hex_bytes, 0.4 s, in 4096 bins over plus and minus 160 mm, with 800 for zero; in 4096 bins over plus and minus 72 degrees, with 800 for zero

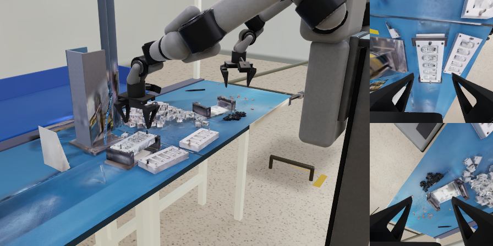R 213 387 1423, 0 100 0, -99 0 -11, 86. L -148 419 1076, -1 100 2, 86 2 -51, 86. Camera 537, 0 36 93, 100 -1 0

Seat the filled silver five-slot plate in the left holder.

8008008008008008000967F48926E680080080009C
